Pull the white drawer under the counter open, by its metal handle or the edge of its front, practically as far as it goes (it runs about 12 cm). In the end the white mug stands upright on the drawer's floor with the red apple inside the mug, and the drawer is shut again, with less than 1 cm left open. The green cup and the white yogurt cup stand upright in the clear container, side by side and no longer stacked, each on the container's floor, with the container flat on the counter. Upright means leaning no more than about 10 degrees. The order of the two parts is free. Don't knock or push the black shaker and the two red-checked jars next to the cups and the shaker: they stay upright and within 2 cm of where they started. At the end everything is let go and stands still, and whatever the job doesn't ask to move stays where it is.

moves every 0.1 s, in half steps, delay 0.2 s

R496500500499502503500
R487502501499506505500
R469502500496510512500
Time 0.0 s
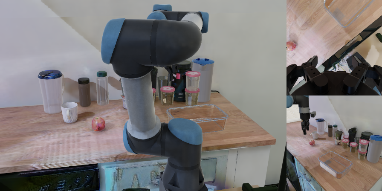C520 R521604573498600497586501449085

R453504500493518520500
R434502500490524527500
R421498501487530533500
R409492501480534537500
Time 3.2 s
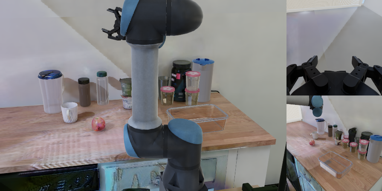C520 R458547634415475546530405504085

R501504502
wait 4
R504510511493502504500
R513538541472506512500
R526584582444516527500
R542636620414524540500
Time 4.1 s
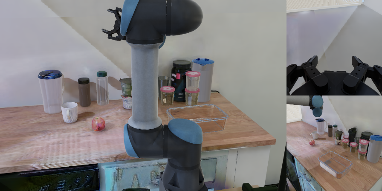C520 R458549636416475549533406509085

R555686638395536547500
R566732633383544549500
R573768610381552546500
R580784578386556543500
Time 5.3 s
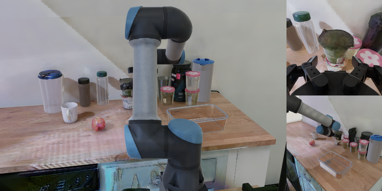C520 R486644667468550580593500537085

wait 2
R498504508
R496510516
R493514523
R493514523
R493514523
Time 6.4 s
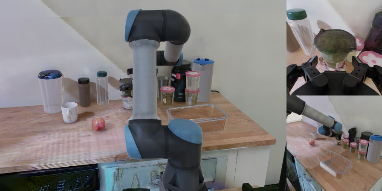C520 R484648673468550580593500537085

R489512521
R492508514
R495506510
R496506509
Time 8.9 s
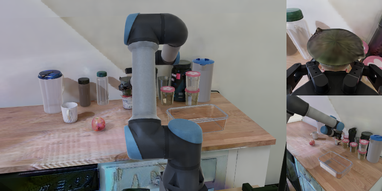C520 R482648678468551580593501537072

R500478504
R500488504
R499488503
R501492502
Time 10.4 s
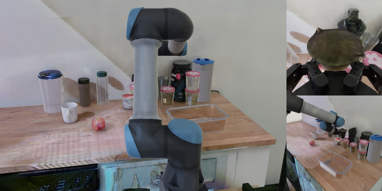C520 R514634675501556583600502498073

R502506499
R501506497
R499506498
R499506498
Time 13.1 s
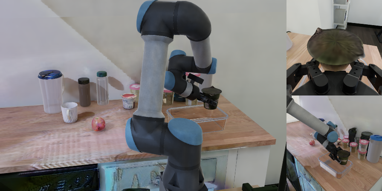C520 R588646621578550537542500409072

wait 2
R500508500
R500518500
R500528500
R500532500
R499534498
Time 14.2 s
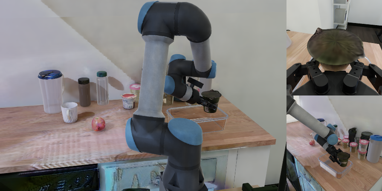C520 R588652622578550537542501409072

R498536497
R498536497
R498538497
R498536497
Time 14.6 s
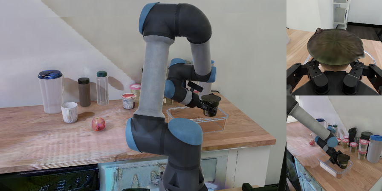C520 R588657622578550537542501409072

R498538497
R498536497
R498536497
R498528497
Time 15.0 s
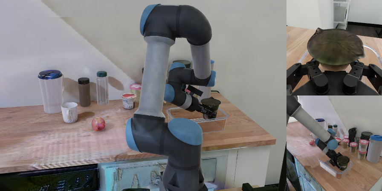C520 R588662622578550537542501409072

R498524497
R498520497
R498520497
R498516497
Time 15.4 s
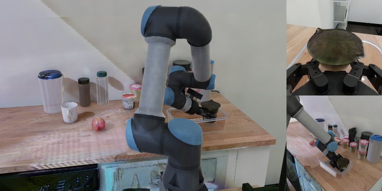C520 R588665622578550537542501409072

R500512496
R499508494497500499514
R497508495497500499513
R498508497498500501513
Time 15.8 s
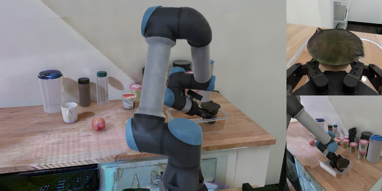C520 R588667622578550537542500409072

R498508497498500501508
R499506498
hold
hold
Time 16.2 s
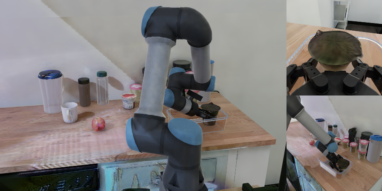C520 R588667621578550537542500409085

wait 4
R491494496
R480488491
R474482488
R478482490
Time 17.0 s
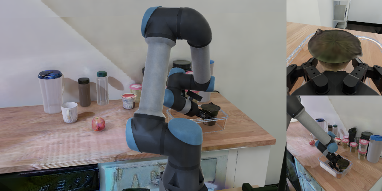C520 R586667621578550536542499409085

R480480491
R478480490
R479476489
R480474491
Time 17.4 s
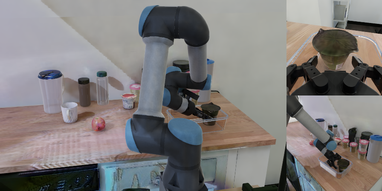C520 R582665619578551536542499409085

R489470493
R491466496
R496464498
R498462501
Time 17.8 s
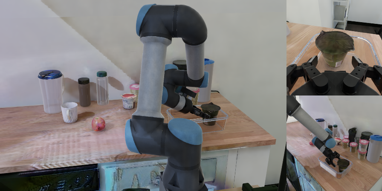C520 R580661617578551536542499409085

R501462502
R502462503
R501462502
R501462502
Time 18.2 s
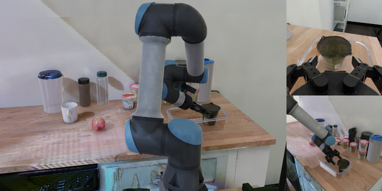C520 R579656617578551536542499409085

R501460502
R502460503
R502460503
R502462503
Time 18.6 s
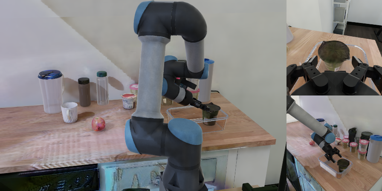C520 R579650617578551536542499409085

R501462502
R502462503
R502460503
R502460503
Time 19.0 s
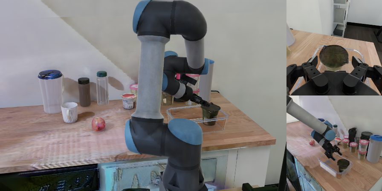C520 R579645617578551536542499409085

R501460502
R501462502
R501472502
R501482502
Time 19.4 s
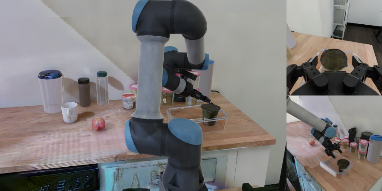C520 R579639617578551536542499409085

R501490502
R501492502
R501494502
hold
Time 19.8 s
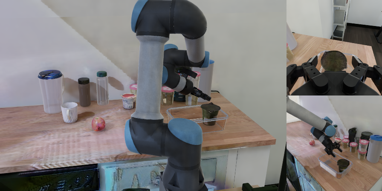C520 R579638617578551536542499409085

hold
hold
hold
R485504518498492501500
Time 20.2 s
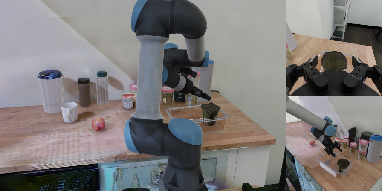C520 R580637618578550536542499409085

R443518565494474506500
R375538626490446511500
R299558674483420515500
R235568687480402514500
R309548622486432508500
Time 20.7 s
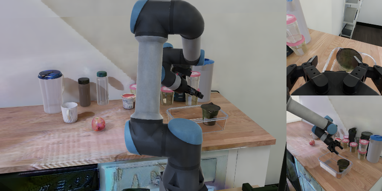C520 R566641632567555550560499420085

R287550600488430507500
R257552585490422506500
R282548573490432506500
R303542541493440504500
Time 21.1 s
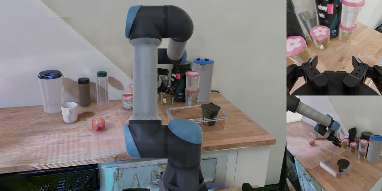C520 R519650659528564572594498465085

R327536522494448501500
R321536521495446503500
R416522504496474500500
R478514499498494501500
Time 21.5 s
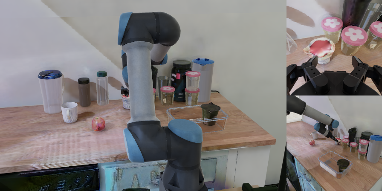C520 R485656665500566575600500500085

R499510498
R499510498
R498510497
R498510497
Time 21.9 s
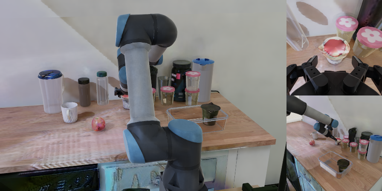C520 R483656665498566575600500502085

R499508498
R499506498
R499504498
hold
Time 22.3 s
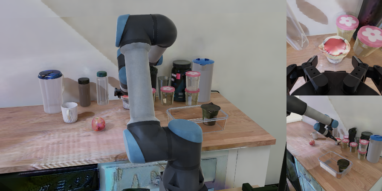C520 R483657665498567574600500503085

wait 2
R501508506
R503516512
R501520518
R502520520
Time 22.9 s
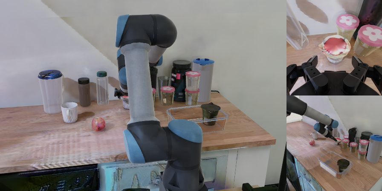C520 R483658666498567574600500503085

R502518522
R502518522
R501516525
R503514524
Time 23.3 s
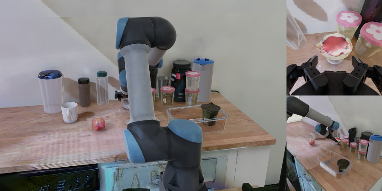C520 R483662669498567574600500503085

R501514525
R503514524
R501514525
R503514524
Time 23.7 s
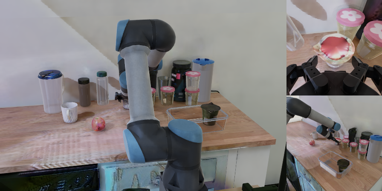C520 R483665672498567574600500503085

R501512521
R500510516
R501506513
R501504513
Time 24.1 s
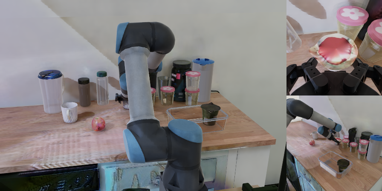C520 R483668675498567574600500503085

R502500511
R501498506
R502498503500500500460
R502498503500500500460
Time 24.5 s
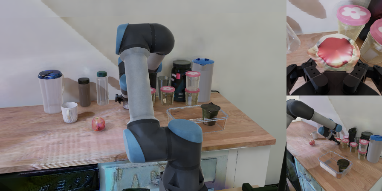C520 R482669676498567574600500503085

R502498503500500500460
R501498502500500500460
R501498502500500500460
R500498500500500500460
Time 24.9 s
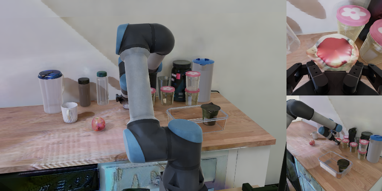C520 R483669677498567574600500503070

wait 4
R496494493
R493490488
R491484485
R493478488
R495472491
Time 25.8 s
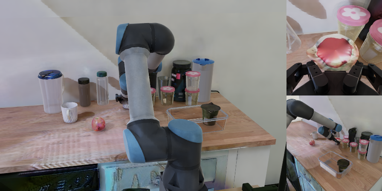C520 R482668675498567574600500503070

R497470495
R498468497
R497466499
R498474501
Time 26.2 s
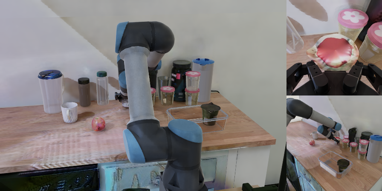C520 R482665674498568574600500503070

R498484501
R498490501
R498490501
R498490501
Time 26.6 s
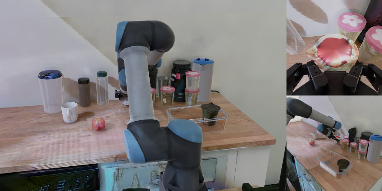C520 R482663674498568574600500503070

R498490501
R498492501
R498496501
hold
hold
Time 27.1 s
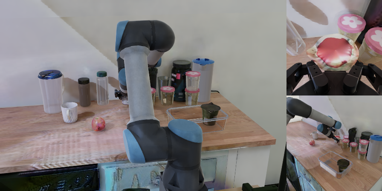C520 R481662674498567574600500503070

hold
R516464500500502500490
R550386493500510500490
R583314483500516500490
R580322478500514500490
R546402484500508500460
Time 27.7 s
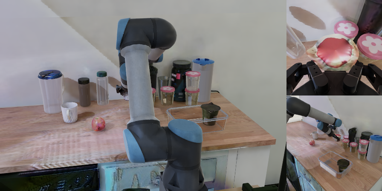C520 R488645673501567574600500498064

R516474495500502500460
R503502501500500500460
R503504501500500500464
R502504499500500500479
